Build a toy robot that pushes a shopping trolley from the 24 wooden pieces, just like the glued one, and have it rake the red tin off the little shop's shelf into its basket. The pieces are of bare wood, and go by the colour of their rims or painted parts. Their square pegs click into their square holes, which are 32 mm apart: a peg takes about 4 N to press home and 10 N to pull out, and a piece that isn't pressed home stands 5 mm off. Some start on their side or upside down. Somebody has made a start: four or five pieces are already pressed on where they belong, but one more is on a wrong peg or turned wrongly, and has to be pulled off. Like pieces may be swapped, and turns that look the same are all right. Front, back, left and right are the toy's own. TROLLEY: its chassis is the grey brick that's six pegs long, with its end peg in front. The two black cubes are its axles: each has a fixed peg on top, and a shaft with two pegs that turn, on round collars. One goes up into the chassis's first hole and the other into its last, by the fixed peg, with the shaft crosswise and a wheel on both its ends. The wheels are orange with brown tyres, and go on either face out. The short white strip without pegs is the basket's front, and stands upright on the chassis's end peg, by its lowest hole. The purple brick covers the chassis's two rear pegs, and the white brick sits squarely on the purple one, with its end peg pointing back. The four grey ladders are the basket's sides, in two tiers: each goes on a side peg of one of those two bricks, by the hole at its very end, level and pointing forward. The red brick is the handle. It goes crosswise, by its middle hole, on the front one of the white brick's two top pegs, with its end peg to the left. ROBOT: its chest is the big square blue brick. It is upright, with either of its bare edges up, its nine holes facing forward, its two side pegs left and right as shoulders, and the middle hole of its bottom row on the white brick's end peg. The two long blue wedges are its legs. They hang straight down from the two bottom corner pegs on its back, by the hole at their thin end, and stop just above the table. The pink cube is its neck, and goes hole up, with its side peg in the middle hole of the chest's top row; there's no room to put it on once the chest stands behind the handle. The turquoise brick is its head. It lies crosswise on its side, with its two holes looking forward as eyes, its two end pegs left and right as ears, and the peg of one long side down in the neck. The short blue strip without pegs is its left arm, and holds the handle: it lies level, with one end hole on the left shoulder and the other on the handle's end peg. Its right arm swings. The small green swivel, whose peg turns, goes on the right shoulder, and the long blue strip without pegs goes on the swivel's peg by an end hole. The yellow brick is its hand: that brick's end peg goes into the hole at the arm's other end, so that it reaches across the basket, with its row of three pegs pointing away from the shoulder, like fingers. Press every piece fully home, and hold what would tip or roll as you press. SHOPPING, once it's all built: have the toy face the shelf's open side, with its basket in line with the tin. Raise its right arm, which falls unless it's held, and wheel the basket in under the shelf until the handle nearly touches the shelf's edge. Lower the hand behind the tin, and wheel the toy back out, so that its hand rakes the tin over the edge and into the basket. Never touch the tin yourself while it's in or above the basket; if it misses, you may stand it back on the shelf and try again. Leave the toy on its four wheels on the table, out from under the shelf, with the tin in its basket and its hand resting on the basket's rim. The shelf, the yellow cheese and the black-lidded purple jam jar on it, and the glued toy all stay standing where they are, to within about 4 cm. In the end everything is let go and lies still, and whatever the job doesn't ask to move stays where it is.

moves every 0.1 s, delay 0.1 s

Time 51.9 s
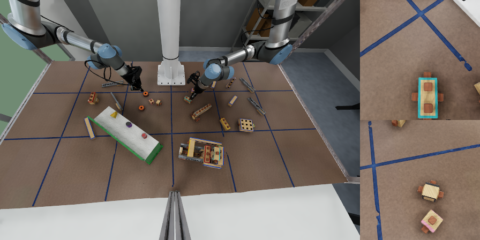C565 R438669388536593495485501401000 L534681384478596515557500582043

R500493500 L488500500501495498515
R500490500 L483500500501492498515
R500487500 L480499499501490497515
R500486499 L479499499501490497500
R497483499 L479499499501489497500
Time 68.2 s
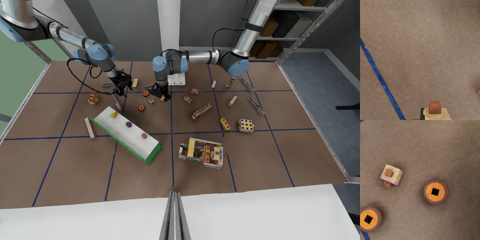C565 R415671380514599496453503412067 L480678374499600496411501545043

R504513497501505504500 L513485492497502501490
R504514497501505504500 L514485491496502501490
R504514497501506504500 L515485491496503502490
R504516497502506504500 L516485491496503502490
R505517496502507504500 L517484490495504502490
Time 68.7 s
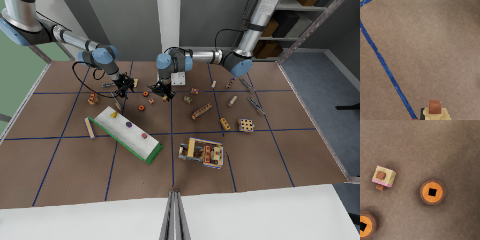C565 R416675379510599496447502415067 L484674372498600493412501548043

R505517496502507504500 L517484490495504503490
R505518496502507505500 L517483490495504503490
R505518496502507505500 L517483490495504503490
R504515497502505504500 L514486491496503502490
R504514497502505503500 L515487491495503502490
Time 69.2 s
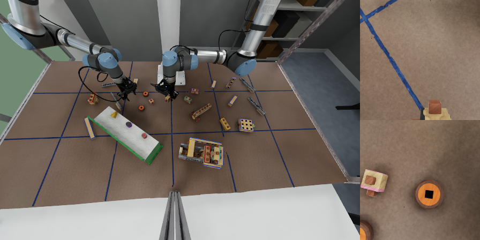C565 R417680378505600498441501419067 L490670369495599489414501551043

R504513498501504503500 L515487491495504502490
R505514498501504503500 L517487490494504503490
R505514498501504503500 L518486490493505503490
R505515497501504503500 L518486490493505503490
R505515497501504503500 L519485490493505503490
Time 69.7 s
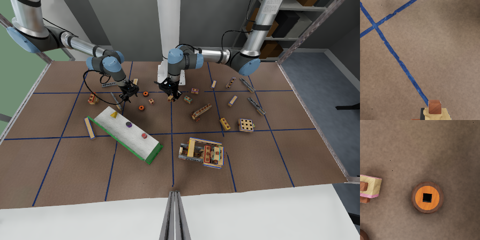C565 R419683377502600499438501422067 L495667367492598485416501555043

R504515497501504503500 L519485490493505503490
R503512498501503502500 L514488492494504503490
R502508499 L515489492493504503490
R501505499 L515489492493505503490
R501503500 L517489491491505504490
